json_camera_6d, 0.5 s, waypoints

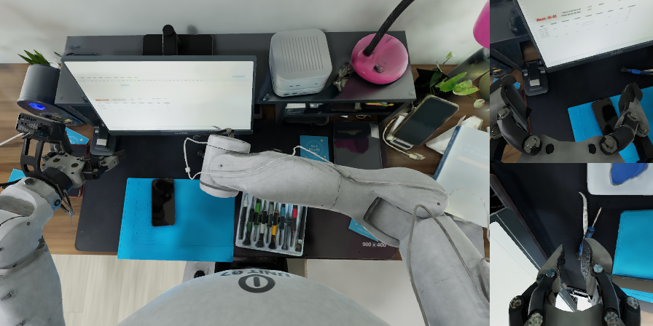R -41 -17 709, 0 -9 100, -21 97 9, 22. L -331 -41 582, 23 -63 74, 96 25 -9, 120. Camera 757, -2 -23 -97
{"right": {"position": [-0.041, -0.017, 0.709], "rotation": [0.978, 0.207, 0.021, -0.208, 0.974, 0.089], "gripper": 0.022}, "left": {"position": [-0.331, -0.041, 0.582], "rotation": [0.126, -0.738, -0.663, 0.965, 0.246, -0.091], "gripper": 0.120}}

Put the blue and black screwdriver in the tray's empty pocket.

{"right": {"position": [-0.121, -0.011, 0.728], "rotation": [0.911, 0.398, -0.109, -0.388, 0.916, 0.097], "gripper": 0.021}, "left": {"position": [-0.331, -0.041, 0.582], "rotation": [0.126, -0.738, -0.663, 0.965, 0.246, -0.091], "gripper": 0.120}}
